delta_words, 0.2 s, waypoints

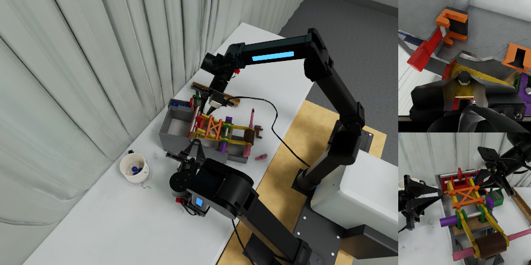R 10 723 517, -44 66 -60, 89 40 -21, 20. L -19 727 392, 24 0 97, 89 39 -23, 24. Camera 874, -1 86 52, 100 1 0

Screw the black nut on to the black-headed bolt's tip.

R right 0 tipaway 0 close 20 L left 1 up 1 away 3 ccw 1 close 24
